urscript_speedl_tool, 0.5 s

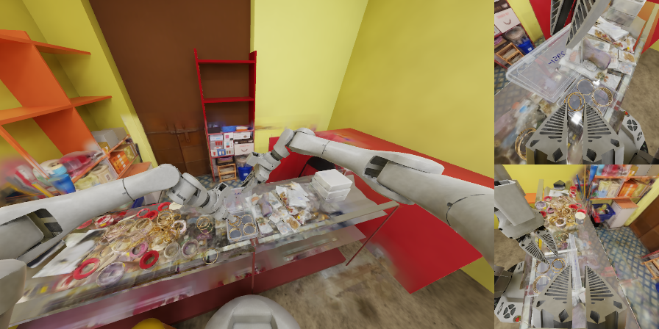R -20 496 538, -59 81 2, -5 -6 100, 31. L -84 586 433, 32 88 35, 75 -1 -66, 37. Base. Camera 671, 0 54 84, 100 0 0

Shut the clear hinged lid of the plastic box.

speedl(in_tool([0.000, 0.000, 0.000, 0.00, 0.00, 0.00]), a=5) # right
rq_move(189) # right
speedl(in_tool([-0.121, -0.092, -0.080, -0.25, 0.08, 0.45]), a=5) # left
rq_move(148) # left
set_base([0.000, 0.000, 0.003])
